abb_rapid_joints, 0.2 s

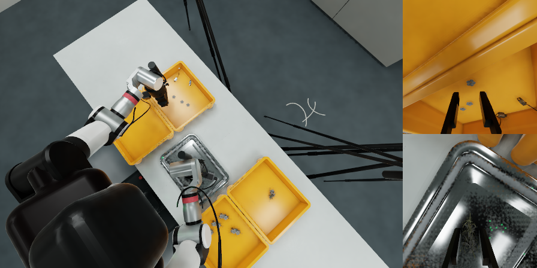R joints -46 -7 48 -79 -6 95 32, 282 -38 25, 22 -36 -91, -86 -51 0, 33. L joints -43 32 21 -57 28 82 -41, 377 412 51, -8 4 -100, 50 87 0, 32. Camera 301 -21 1019, 12 14 -98, 78 -63 0
T_ROB_R: MoveAbsJ [-46.4,-6.7,47.5,-79.0,-5.5,94.9,32.3], vmax, fine, tool0;
T_ROB_R: g_MoveTo 33.0;
T_ROB_L: MoveAbsJ [-43.5,32.3,21.0,-57.2,28.1,82.4,-41.0], vmax, fine, tool0;
T_ROB_L: g_MoveTo 31.9;

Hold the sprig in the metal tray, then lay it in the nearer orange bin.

T_ROB_R: MoveAbsJ [-46.3,-7.0,47.2,-78.9,-5.7,94.8,32.1], vmax, fine, tool0;
T_ROB_R: g_MoveTo 33.7;
T_ROB_L: g_MoveTo 32.3;
